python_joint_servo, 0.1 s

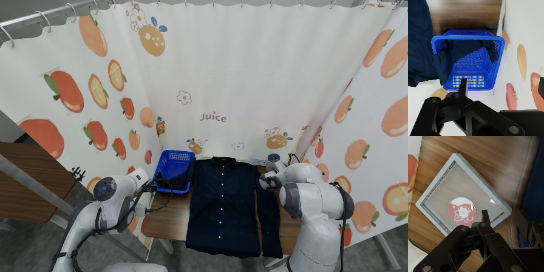R joints -3 28 -6 -120 -29 153 -3, 596 -429 37, 10 -29 -95, -32 90 -31, 39. L joints 1 -64 7 -161 6 126 4, 345 353 383, 47 1 -88, 2 100 2, 88. Camera -50 42 1152, 70 3 -71, 4 -100 -1
right.servo_j([-0.046, 0.483, -0.113, -2.103, -0.504, 2.675, -0.057])
right.gripper.move(0.039)
left.servo_j([0.013, -1.117, 0.127, -2.818, 0.106, 2.200, 0.062])
left.gripper.move(0.088)

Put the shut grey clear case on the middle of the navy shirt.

right.servo_j([-0.043, 0.502, -0.119, -2.106, -0.510, 2.695, -0.046])
